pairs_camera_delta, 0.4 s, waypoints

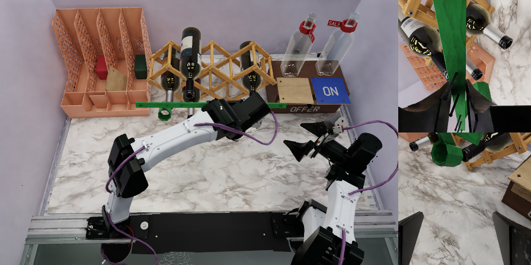R 308 3 864, -69 -60 40, 72 -60 34, 85. L 39 -85 847, -7 -41 91, -2 91 41, 16. Camera 941, 0 -49 -87

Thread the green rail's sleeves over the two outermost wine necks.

R: position x=+0 y=+0 z=-4 rotation rx=-0.1 ry=-0.8 rz=-0.6 grip=+1 | L: position x=+4 y=-13 z=+5 rotation rx=+0.7 ry=+1.8 rz=-0.5 grip=-16
